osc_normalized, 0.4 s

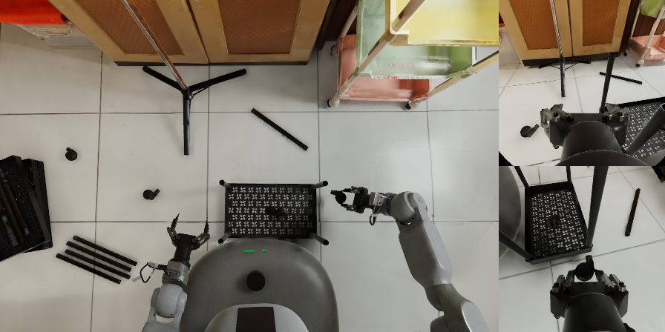R 376 -316 100, 12 50 -86, 97 -23 0, 44. L 308 221 235, 81 -12 -57, -16 -99 -2, 97. Camera 350 -3 1492, 10 2 -99, 0 -100 -2

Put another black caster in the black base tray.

[-0.352, 0.366, -0.007, 0.064, 0.000, 0.425, 1.00, 0.000, 0.000, 0.000, 0.000, 0.000, 0.000, -1.00]
